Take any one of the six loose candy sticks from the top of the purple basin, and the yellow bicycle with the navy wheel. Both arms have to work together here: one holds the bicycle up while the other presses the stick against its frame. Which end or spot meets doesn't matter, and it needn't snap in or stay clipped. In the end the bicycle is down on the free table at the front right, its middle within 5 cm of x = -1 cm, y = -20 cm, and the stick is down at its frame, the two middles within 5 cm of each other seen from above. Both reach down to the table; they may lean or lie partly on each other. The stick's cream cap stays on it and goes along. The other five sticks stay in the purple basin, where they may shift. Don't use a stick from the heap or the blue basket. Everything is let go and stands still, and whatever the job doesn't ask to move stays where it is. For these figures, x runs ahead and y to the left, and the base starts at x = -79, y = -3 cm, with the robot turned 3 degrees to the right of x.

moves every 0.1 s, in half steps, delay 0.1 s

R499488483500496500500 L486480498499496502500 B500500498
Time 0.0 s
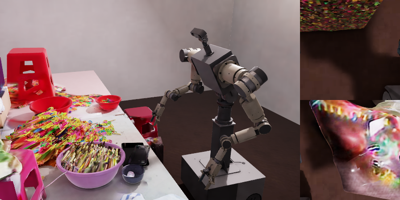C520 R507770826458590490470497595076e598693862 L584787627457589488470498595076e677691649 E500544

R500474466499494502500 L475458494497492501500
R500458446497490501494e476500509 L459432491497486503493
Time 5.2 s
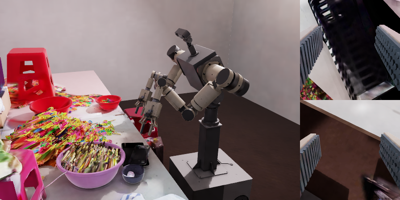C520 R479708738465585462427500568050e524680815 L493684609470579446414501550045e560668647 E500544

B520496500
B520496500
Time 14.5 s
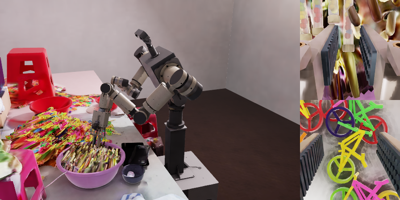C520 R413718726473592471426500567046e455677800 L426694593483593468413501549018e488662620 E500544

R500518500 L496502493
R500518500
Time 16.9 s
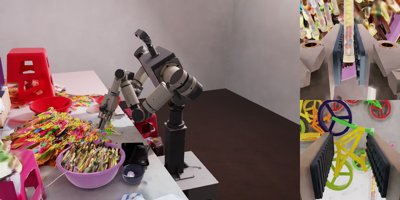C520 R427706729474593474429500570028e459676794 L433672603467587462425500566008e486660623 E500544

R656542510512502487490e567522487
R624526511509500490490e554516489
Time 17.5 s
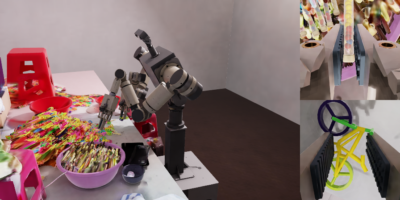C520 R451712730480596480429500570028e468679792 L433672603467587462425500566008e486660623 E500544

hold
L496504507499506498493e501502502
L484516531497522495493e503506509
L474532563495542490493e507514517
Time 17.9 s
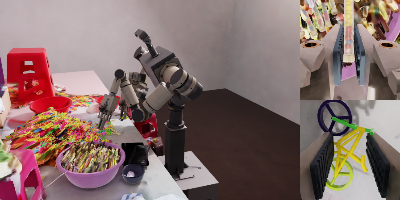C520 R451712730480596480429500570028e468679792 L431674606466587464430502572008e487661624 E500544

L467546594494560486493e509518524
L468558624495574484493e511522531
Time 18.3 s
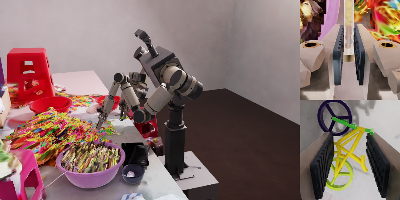C520 R451712730480596480429500570028e468679792 L424686633460590482482511598008e490666630 E500544

L511572694500596485493e518524543
L532568702504596489493e521524546
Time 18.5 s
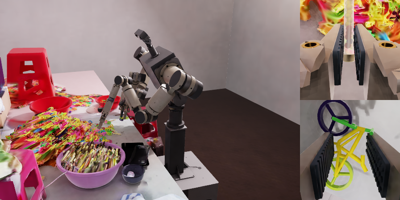C520 R451712730480596480429500570028e468679792 L424694655461592498521511597008e492668635 E500544

L551560700507594492493e524522543
L569548691509588497493e523520541
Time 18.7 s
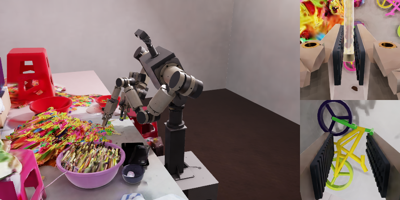C520 R451712730480596480429500570028e468679792 L430701679466593514556508583008e494671640 E500544

L580536675513580500493e524518539
L581524651515570498493e521514534
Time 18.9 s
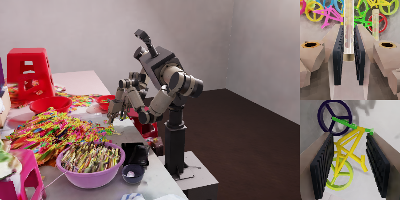C520 R451712730480596480429500570028e468679792 L438705699473592528579504561008e497673644 E500544

L572512620513556500493e516508528
L557506587510538501493e512506521
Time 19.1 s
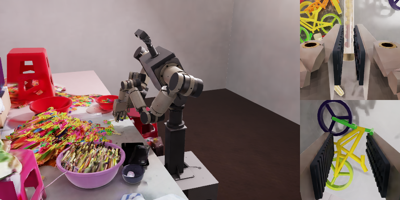C520 R451712730480596480429500570028e468679792 L448707715482590540592501539008e499674648 E500544

L533504548506522502493e509504511
L512502516502508501493e503502503
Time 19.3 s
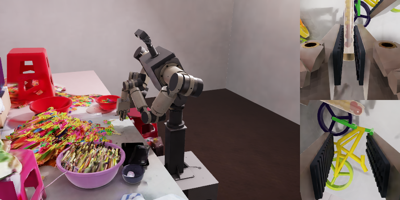C520 R451712730480596480429500570028e468679792 L450707719484589542594501534008e499674649 E500544

hold
hold
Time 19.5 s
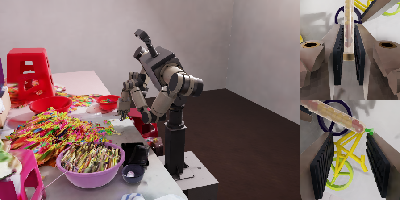C520 R451712730480596480429500570028e468679792 L451707719484589543594501533008e500674649 E500544

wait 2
L500502500
L500504500
L500504500
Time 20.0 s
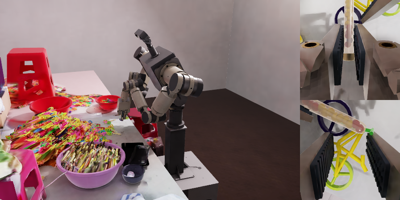C520 R451712730480596480429500570028e468679792 L451707719484589543594501533008e500675649 E500544

L500504500
L500504500
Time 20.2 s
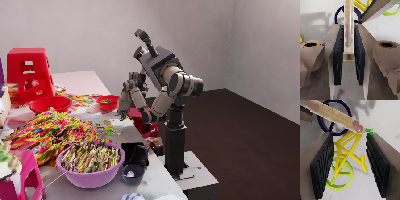C520 R451712730480596480429500570028e468679792 L451708719484589543594500533008e500675649 E500544

L500506500e495500488
L498506499e493500487
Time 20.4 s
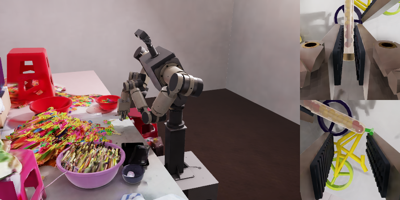C520 R451712730480596480429500570028e468679792 L451708720485589543594500533008e500675648 E500544

L499504497
L501504498
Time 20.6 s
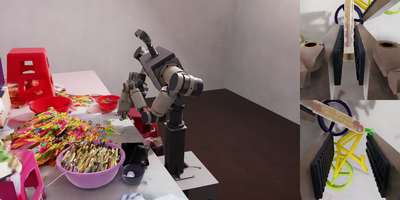C520 R451712730480596480429500570028e468679792 L451709719484589543594501533008e499675647 E500544

L500504500
L500500500
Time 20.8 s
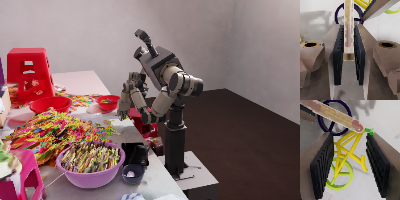C520 R451712730480596480429500570028e468679792 L451709719484589543594501533008e499675647 E500544

hold
hold
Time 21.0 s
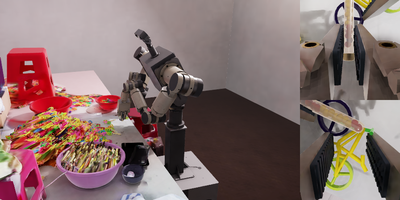C520 R451712730480596480429500570028e468679792 L451709719484589543594501533008e499675647 E500544

hold
L500502500
L500504500
L500504500
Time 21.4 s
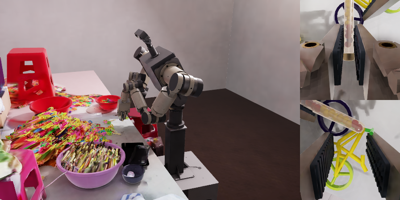C520 R451712730480596480429500570028e468679792 L451709719484589543594501533008e499675647 E500544

hold
hold
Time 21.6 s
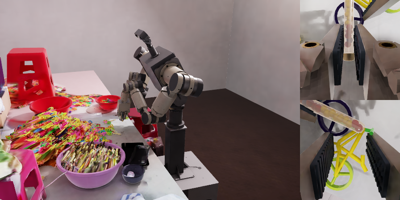C520 R451712730480596480429500571028e468679792 L451709719484589543594501533008e500675647 E500544

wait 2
R500502500 L500504500
R500506500 L500508500
R499514502 L500514500
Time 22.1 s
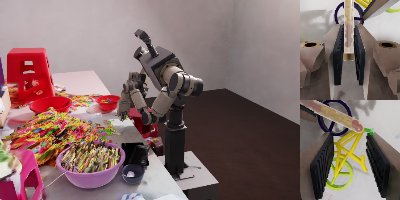C520 R451713730480596480429500570028e468680793 L451710719484589543594501533008e500675647 E500544

R499518502 L500518500
R500520500 L500518500
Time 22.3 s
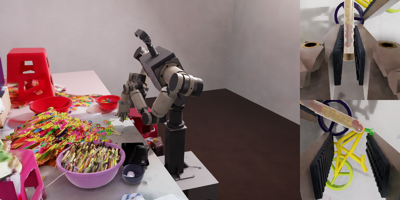C520 R451715730480596480429500571028e469680794 L451712719484589543594501533008e500676646 E500544

R500522500 L500520500
R499522502 L500522500
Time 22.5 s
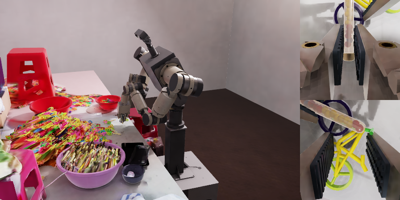C520 R451717730480596480429500571028e469681795 L451714719484589543594501533008e501677646 E500544

R499520502 L500520500
R500520500 L500518500
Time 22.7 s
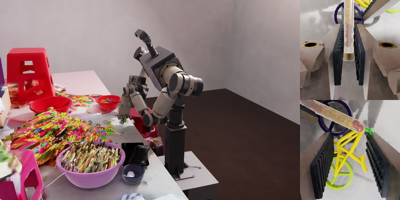C520 R451719730480596480429500571028e469682796 L451717719484589543594501533008e502678645 E500544

R500520500 L500520500
R499514502 L502514501e514510509
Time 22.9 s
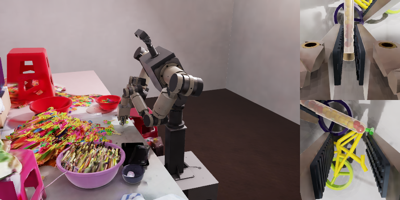C520 R451722730480596480429500571028e469683797 L450719719484589543594501533008e503679646 E500544

R499508502 L503508499e513508512
R500504500500500500515
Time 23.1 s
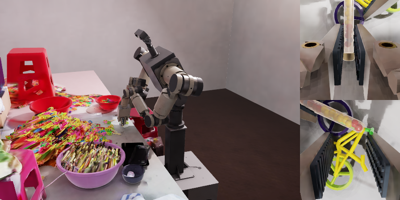C520 R451722730480596480429500571028e470683798 L451720719484589543594501533008e504679646 E500544

R500502500500500500515
R500502500500500500512
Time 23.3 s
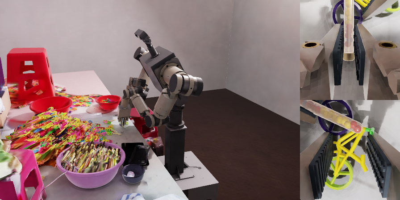C520 R451722730480596480429500571039e470683798 L451720719484589543594501533008e504679646 E500544

hold
hold
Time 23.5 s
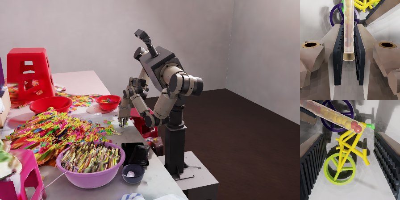C520 R451722730480596480429500571041e470683798 L451720719484589543594501533008e504679646 E500544

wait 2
R501490503 L501504498
R503480505 L502508494
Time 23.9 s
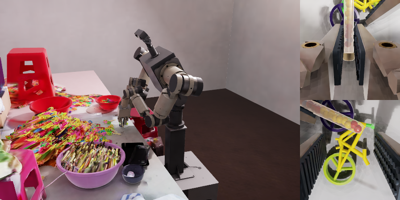C520 R451722731480596480429500571041e470683798 L451720719484589543594501533008e505680646 E500544

R504488501 L501506496500500500514
L500502500500500500510
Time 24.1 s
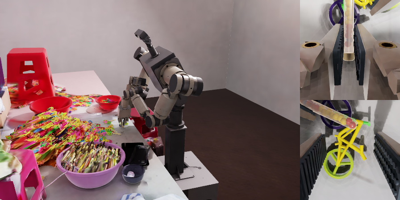C520 R451720731480596480429500570041e470682797 L451721719484589543594501533010e505680646 E500544

L500500500500500500506
hold
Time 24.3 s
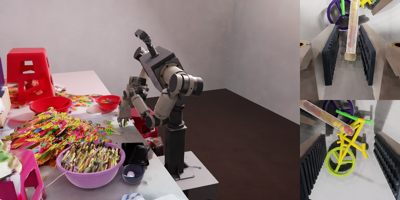C520 R451720731480596480429500570041e470682797 L451721719484589543594501533017e505680646 E500544

hold
hold
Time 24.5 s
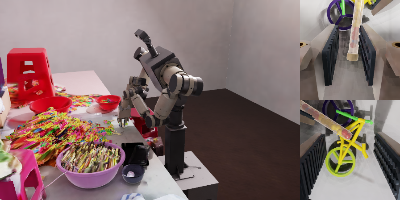C520 R451720731480596480429500571041e470682797 L451721719484589543594501533017e505680646 E500544

R501486503 L501486498
R503472505 L501470498
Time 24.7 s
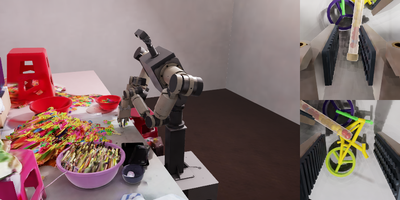C520 R452719731480596480429500571041e470682797 L451720718485589543594501533017e505680646 E500544

R491456508503500499500 L502448486508500502500
R478444510 L508432473511500504500
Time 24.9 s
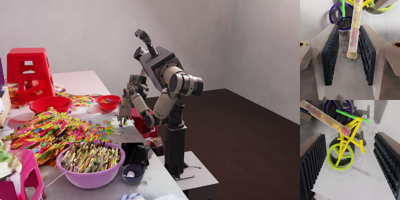C520 R451714733481596482429499571041e468680794 L452714717484588545595500533017e504679645 E500544

R475454507501500498500 L508446475509498505500
R477468506503500497500 L506462481509498505500
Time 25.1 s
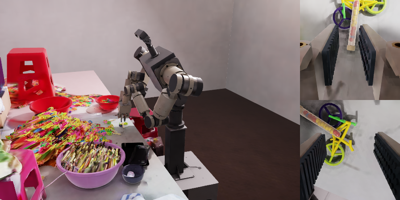C520 R448709734481597482430500571041e466678792 L452708714482586548594501533017e504680643 E500544

R489484501 L503482490
R499496498
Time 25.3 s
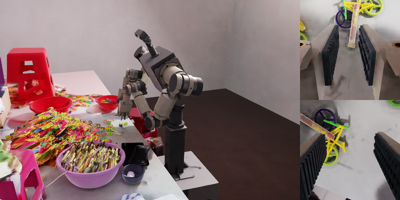C520 R447707734482597483429499571041e465677790 L453706713481585550594501533017e505680642 E500544

hold
hold
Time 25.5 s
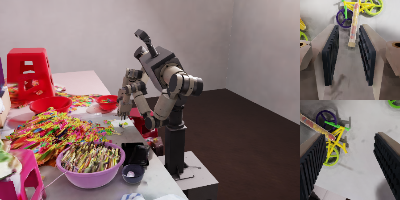C520 R447707734482597483429499571041e465676790 L453706713481585550594501534017e505680642 E500544

hold
hold
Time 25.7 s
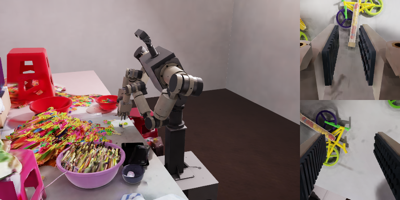C520 R447707734482597483429499571041e465676790 L453706713481585550594501533017e505680642 E500544

hold
hold
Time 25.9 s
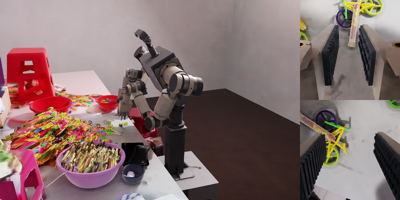C520 R447707734482597483429499571041e465676790 L453706713481585550594501533017e505680642 E500544

hold
hold
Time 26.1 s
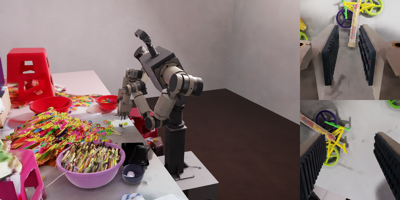C520 R447707734482597483429499571041e465676790 L453705713481585550594501533017e505680642 E500544

hold
hold
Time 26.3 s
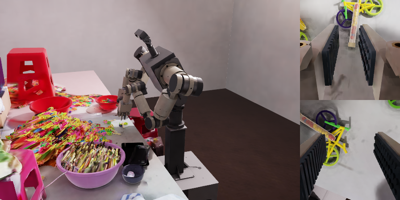C520 R447707734482597483429499571041e465676790 L453705713481585550594501533017e505680642 E500544

hold
hold
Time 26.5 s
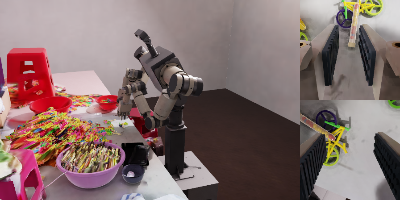C520 R447707734482597483429499571041e465676790 L453705713481585550594501534017e505680642 E500544

done
